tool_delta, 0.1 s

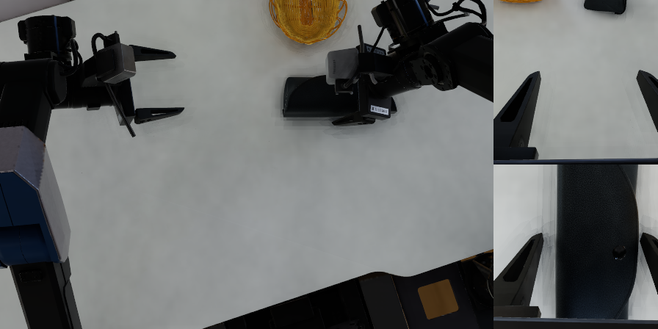R 143 831 254, -58 81 -3, -2 2 100, 84. L -116 795 261, 92 36 17, 18 0 -98, 84. Camera 857, 0 99 17, 100 0 0

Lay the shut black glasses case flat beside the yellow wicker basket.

R511501462499501499501 L500500500500500500501
